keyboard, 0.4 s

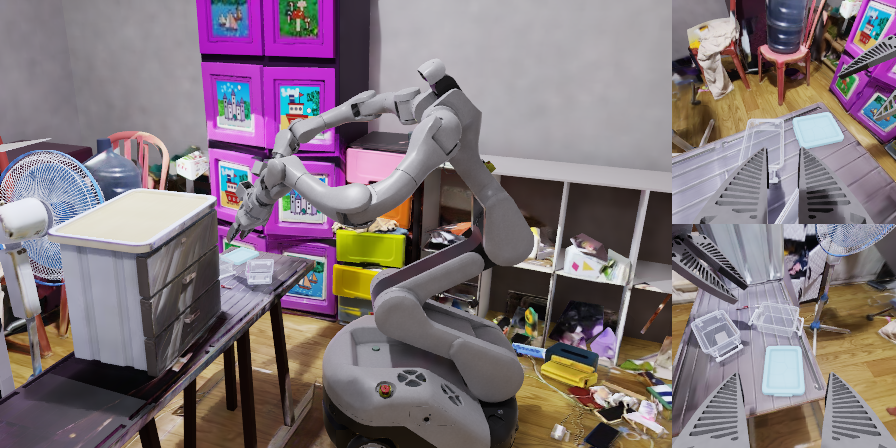R -309 740 2069, -38 75 -55, -82 0 57, 114. L -330 726 1863, -47 72 51, 74 0 68, 41. Base. Camera 862, 0 34 94, 100 0 0

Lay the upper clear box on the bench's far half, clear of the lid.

R> z2 L> a2 r3
